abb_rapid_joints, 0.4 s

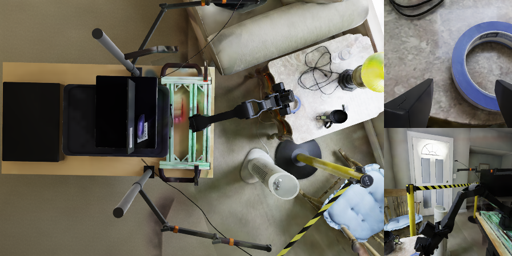R joints 17 147 84 13 0 0, 530 162 81, 60 19 -78, 29 -96 -1, 47. Camera -54 10 1998, 2 -2 -100, 100 2 2
MoveAbsJ [16.9,147.5,83.6,12.5,-0.1,0.5], vmax, fine, tool0;
g_MoveTo 46.8;

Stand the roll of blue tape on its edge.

MoveAbsJ [17.0,148.7,85.0,12.3,0.0,0.4], vmax, fine, tool0;
g_MoveTo 47.3;
